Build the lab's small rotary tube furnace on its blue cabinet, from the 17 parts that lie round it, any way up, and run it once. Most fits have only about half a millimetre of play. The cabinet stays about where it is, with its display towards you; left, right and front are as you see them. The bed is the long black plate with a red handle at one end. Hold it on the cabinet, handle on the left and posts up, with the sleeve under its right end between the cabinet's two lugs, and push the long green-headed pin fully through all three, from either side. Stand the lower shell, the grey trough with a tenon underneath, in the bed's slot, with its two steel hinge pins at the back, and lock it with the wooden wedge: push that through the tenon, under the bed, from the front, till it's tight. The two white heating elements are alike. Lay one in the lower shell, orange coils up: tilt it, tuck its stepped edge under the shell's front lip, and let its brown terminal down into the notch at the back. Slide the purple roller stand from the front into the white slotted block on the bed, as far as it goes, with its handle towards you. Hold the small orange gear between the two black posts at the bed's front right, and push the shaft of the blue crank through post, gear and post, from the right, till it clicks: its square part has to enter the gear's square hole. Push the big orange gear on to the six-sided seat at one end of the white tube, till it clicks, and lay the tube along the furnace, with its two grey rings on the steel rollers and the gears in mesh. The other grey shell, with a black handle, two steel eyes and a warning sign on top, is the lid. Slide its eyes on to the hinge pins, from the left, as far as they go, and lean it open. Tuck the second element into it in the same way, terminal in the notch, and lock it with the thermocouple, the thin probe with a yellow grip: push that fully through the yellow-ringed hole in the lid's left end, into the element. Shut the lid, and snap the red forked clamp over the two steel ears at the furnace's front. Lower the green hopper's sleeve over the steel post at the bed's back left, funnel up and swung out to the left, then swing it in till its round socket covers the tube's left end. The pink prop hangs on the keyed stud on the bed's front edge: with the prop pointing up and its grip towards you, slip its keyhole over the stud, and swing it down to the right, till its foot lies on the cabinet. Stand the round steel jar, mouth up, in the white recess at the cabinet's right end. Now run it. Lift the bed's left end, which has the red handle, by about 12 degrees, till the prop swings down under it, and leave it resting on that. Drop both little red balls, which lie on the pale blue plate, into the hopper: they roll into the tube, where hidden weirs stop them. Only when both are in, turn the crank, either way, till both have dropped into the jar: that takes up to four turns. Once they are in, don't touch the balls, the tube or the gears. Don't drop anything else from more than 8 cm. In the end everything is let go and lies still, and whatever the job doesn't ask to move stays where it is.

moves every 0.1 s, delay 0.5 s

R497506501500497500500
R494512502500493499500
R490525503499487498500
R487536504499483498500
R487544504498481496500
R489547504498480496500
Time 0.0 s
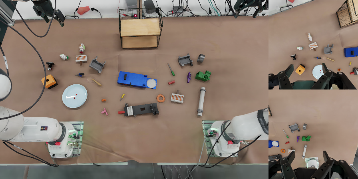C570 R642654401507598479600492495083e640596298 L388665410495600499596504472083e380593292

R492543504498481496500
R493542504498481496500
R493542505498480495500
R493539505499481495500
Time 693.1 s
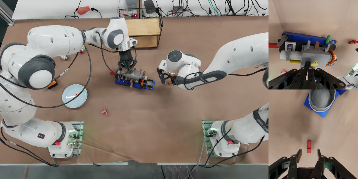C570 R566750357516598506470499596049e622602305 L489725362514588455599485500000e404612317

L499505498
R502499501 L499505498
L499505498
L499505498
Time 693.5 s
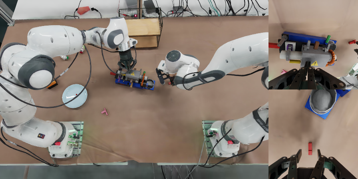C570 R564750356517599504472501596049e621602305 L489725362514588455599485500000e404612317

L499505498
L499505498
L499505498
L499505498
L499505498
R503504501500500501500 L499505498
R504509501499500502500 L499505498
R504515501 L499505498
R503520500499500503500 L499505498
R502523498 L499505498
R501524498 L499505498
R500521499 L499505498
R500519500 L499505498
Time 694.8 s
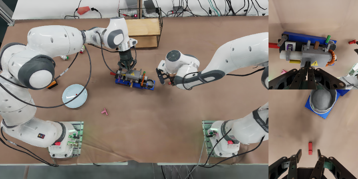C570 R565751356517598504472501596049e621602306 L489725362514588455599485500000e404612317

R499517501 L499505498
R499514501 L499505498
R498513501 L499505498
R497513502 L499505498
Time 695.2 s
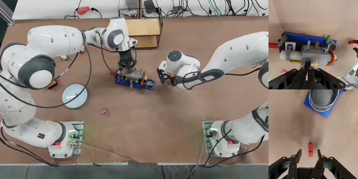C570 R566755356515599501474503596049e621604308 L489725362514588455599485500000e404612317

R497512502 L499505498
R497512501 L499505498
R496510501 L499505498
R496509501 L499505498
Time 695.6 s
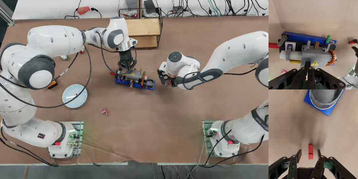C570 R567758356515599501473503596049e621605311 L489725362514588455599485500000e404612317

R495507502 L499505498
R495507502 L499505498
R495507502 L499505498
R495507502 L499505498
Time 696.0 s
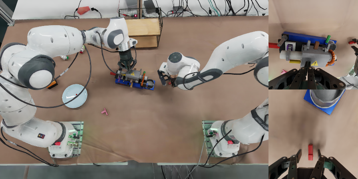C570 R567760356515599501472504596049e620606311 L489725362514588455599485500000e404612317

R496506501 L499505498
R497505501 L499505498
R499502501 L499505498
L499505498
R500499502 L499505498
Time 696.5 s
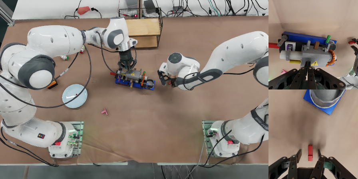C570 R567760356515599502472503596049e620606312 L489725362514588455599485500000e404612317

R500498501 L499505498
L499505498
L499505498
R501499499500500500460 L499505498
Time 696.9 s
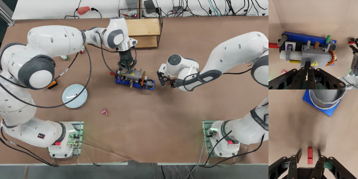C570 R566762356514599503472501596049e619607313 L489725362514588455599485500000e404612317

R501499499500500500460 L499505498
R501499499500500500460 L499505498
R501499499500500500467 L499505498
R502497498499500499483 L499505498
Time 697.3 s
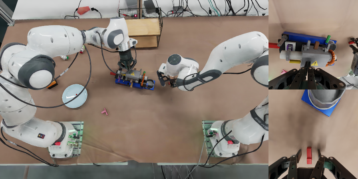C570 R566762356514599503472501596049e619607313 L489725362514588455599485500000e404612317

R502497498499500499486 L499505498
R502497498499500499486 L499505498
R502497498499500499486 L499505498
R502497498 L499505498
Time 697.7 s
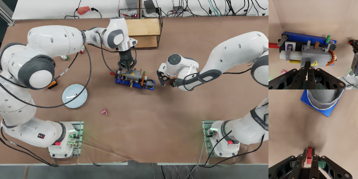C570 R566762357514599503472501596015e619607313 L489725362514588455599485500000e404612317

R502497498 L499505498
R501497498 L498505498
R501497498 L499505498
R500497499 L499505498
R501498499 L499505498
R501498499 L499505498
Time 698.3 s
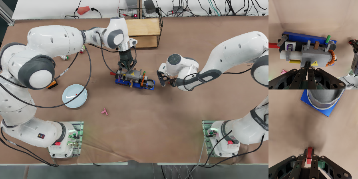C570 R566762357514599503472501596014e619607313 L489725362514588455599485500000e404612317

R501498499 L499505498
R501498500 L499505498
R501498500 L499505498
R501498500 L499505498
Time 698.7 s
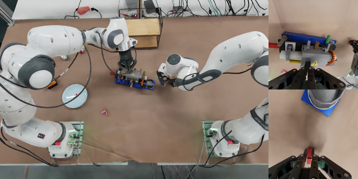C570 R566761356515599503472501596014e619607313 L489725362514588455599485500000e404612317

R501498500 L499505498
L499505498
L498505498
L499505498
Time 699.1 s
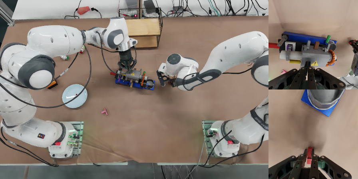C570 R566761356515599502472502596014e620607313 L489725362514588455599485500000e404612317

L499505498
R501501498 L498505498
R501501498 L499505498
R501491498 L499505498
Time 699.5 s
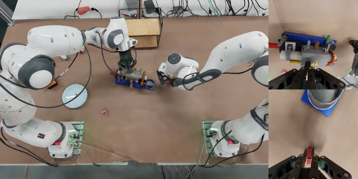C570 R566761356515599503472502596014e620607313 L489725362514588455599485500000e404612317

R501481499 L499505498
R499465499 L498505498
R498452499 L499505498
R492440496501496500490 L499505498
R487433494501492501490 L499505498
R480433490500485501490 L499505498
R475435489500480502490 L498505498
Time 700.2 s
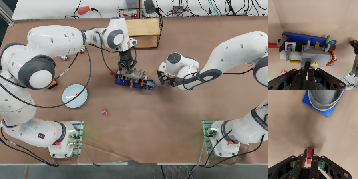C570 R566759356515599502472503596014e620606311 L490725362514588455599485500000e404612317

R468440487499477502490 L498505498
R462444488499476503490 L498505498
R453450488498476503490 L499505498
R447455487498476504490 L499505498
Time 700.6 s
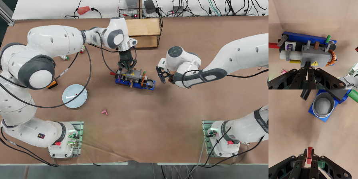C570 R562742354513599501467504594014e623599300 L490725362514588455599485500000e404612317

R445466487498478503490 L498505498
R446475488498480503490 L499505498
R450482489497483503490 L499505498
R449491490497484503490 L499505498
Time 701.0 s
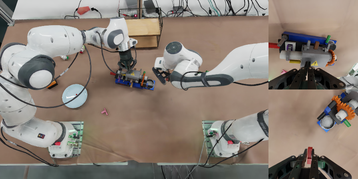C570 R553724349511599502446504584014e624594287 L490725362514588455599485500000e404612317

R446499491496484503490 L498505498
R445505492496484503490 L499505498
R444513495496483503490 L498505498
R443519497497482503490 L499505498
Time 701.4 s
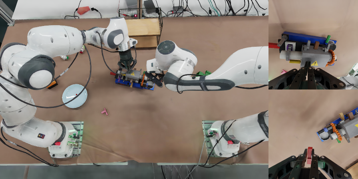C570 R539714343509600504428504569014e622593283 L490725362514588455599485500000e404612317

R445522499497483503490 L499505498
R446528500498483503490 L499505498
R446533501498483503490e467532544 L498505498
R448536502499483503490e466533541 L499505498
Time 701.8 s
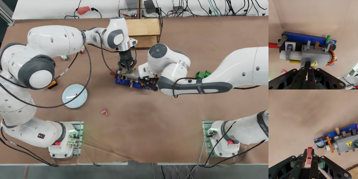C570 R527710336506600503417503556014e620594285 L490725362514588455599485500000e404612317

R451542506499486503490 L499505498
R455545510500489503490 L499505498
R460545512500492503490 L499505498
R466539513500494503490 L499505498
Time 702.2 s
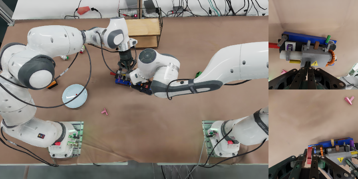C570 R516715332504600501408503540014e615599294 L490725362514588455599485500000e404612317

R472535517501496502490 L499505498
R477530520501498502490 L498505498
R480527521 L499505498
R482525520 L499505498
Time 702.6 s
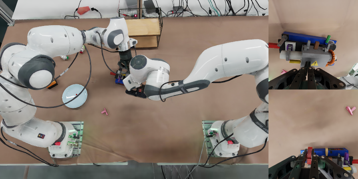C570 R506723330502600500404502526014e608605301 L490725362514588455599485500000e404612317

R483522518 L499505498
R485519518 L499505498
R486517518 L499505498
R487515520503500501490 L499505498
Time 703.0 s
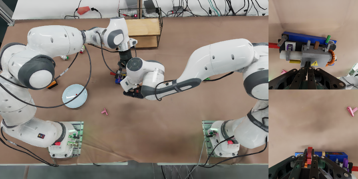C570 R502731331501600499403502522014e604610306 L490725362514588455599485500000e404612317

R488515521503500501490 L498505498
R489515519 L498505498
R489515516 L499505498
R488515514 L499505498
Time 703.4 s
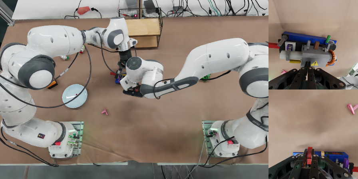C570 R501733333501600498403501522014e603612308 L490725362514588455599485500000e404612317

R488514512 L499505498
R488514512 L498505498
R489514509 L498505498
R492512506 L498505498
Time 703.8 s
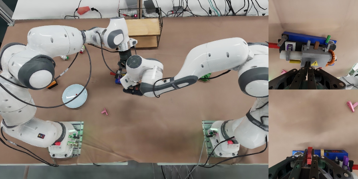C570 R501733336501600499403501523014e603613309 L490725362514588455599485500000e404612317

R495508502 L498505498
R498503500 L499505498
R500498499 L498505498
R501495499 L499505498
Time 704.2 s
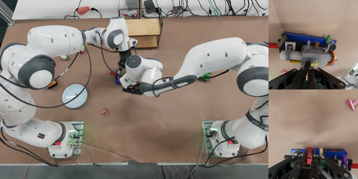C570 R500734338501600501402501522014e602614310 L490725362514588455599485500000e404612317

R502495499 L498505498
R503496500 L499505498
R504497500 L499505498
R504497500 L498505498
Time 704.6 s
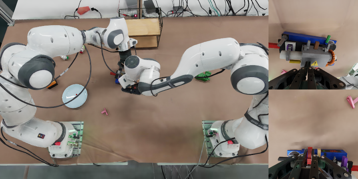C570 R498738339500600500402500522014e600617312 L490725362514588455599485500000e404612317

R504497500 L499505498
R504497500 L499505498
R504497500 L499505498
R505498499 L499505498
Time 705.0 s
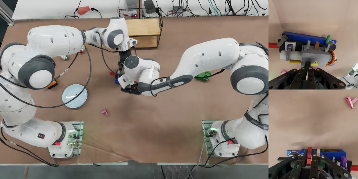C570 R497738339500600500403500523014e600617312 L490725362514588455599485500000e404612317

R505499499 L499505498
R505500499 L498505498
R504501499 L498505498
R503501500 L499505498
L499505498
L499505498
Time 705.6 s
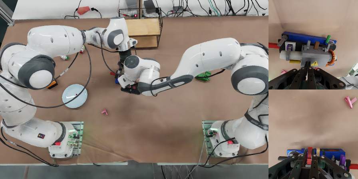C570 R497737339500600501403499522014e600617312 L490725362514588455599485500000e404612317

L498505498
L498505498
L498505498
L498505498
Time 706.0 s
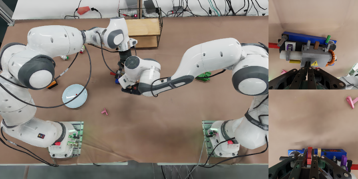C570 R498737339500600501403500522014e600616311 L490725362514588455599485500000e404612317

L498505498
L498505498
L498505498
L499505498
R499498502 L498505498
R499496505501499500490 L498505498
R499497505 L498505498
R499497506 L499505498
R500498506 L498505498
R500499506 L498505498
R500500507 L498505498
R500500507 L498505498
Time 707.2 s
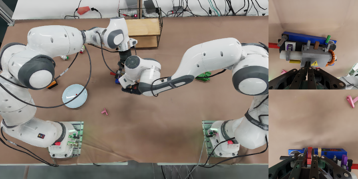C570 R498737339500600501403500523014e600616311 L490725362514588455599485500000e404612317

R500500507 L499505498
R500500507 L498505498
R500501506 L498505498
R499501506 L498505498
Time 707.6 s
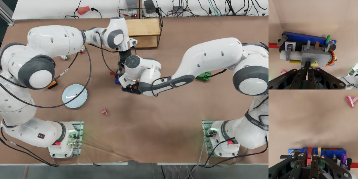C570 R498736340500600502403500523014e601616311 L490725362514588455599485500000e404612317

R499502506 L498505498
R499502506 L498505498
R499503506 L499505498
R499503506 L499505498
